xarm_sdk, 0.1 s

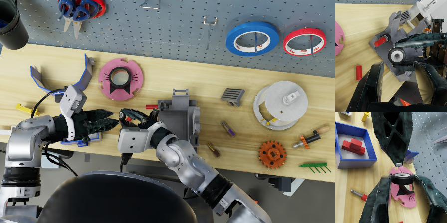R 241 101 129, 42 83 -36, 80 -15 58, 23. L 230 127 138, 39 -81 -45, -55 -59 59, 35. Camera 105 -19 811, 23 3 -97, 14 -99 0
right.set_servo_cartesian([240.9, 101.2, 128.5, 121.9, -46.5, 128.9])
right.set_gripper_position(241)
left.set_servo_cartesian([230.2, 127.5, 138.3, 127.2, -42.0, -1.2])
left.set_gripper_position(367)

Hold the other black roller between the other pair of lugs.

right.set_servo_cartesian([240.9, 101.4, 128.6, 121.9, -46.6, 128.9])
right.set_gripper_position(0)
left.set_servo_cartesian([226.5, 136.5, 142.9, 127.3, -42.0, -1.0])
left.set_gripper_position(376)
